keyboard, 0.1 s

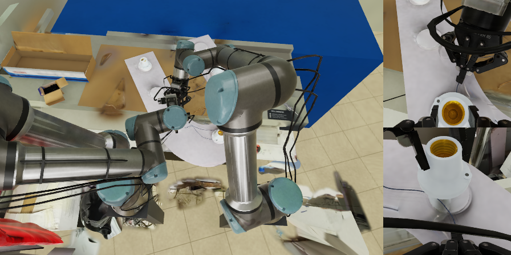R -55 909 568, -15 86 -48, -95 0 30, 1. L -63 840 480, -9 87 49, 99 1 16, 43. Camera 942, 2 89 46, 100 -2 0

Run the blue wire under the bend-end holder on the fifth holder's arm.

R> a1 s1 x1 L> r1 s1 x40
